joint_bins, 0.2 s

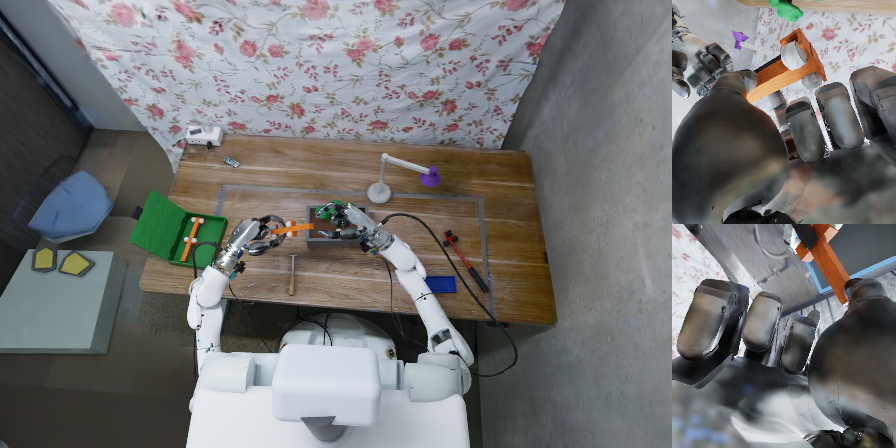R joints -44 -26 -28 -86 14 48 22, 444 50 355, -36 89 29, -89 -23 -40, 35, tips 30 -137 246, 29 -183 246, 29 -143 144, 51 -139 138, 63 -149 117. L joints 78 9 -21 -125 17 -21 -37, 448 163 296, 27 -86 -44, 95 17 26, 14, tips -39 157 226, -39 181 226, -14 157 133, 6 159 130, 24 168 117. Camera -83 -30 1392, 45 3 -89, 4 -100 -1

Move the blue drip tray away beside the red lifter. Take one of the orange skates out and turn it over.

128 128 128 128 128 128 128 90 128 128 128 128 128 128 128 128 128 128 128 128 128 128 128 128 128 128 128 128 128 128 0 128 128 128 128 128 128 128 128 128 128 128 128 128 128 128
